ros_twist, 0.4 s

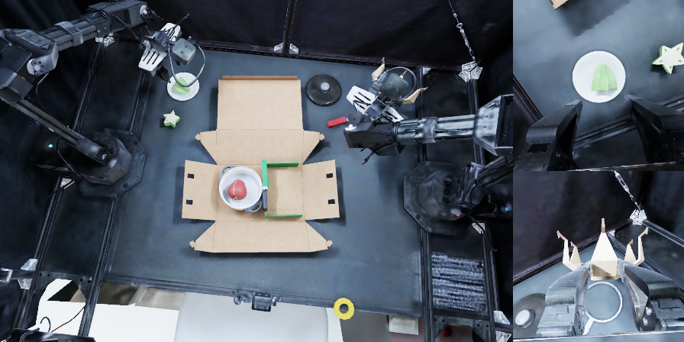R 242 -283 150, 78 -54 -31, -57 -82 -1, 33. L 275 317 85, -5 -18 -98, -94 35 -1, 57. Camera -243 30 897, 29 2 -96, 10 -99 1

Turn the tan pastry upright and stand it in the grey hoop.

right_twist: {linear: {x: -0.005, y: 0.017, z: -0.082}, angular: {x: 0.00, y: 0.00, z: 0.01}}
right_gripper: {position: 0.000}
left_twist: {linear: {x: 0.000, y: 0.000, z: 0.000}, angular: {x: 0.00, y: 0.00, z: 0.00}}
left_gripper: {position: 0.057}
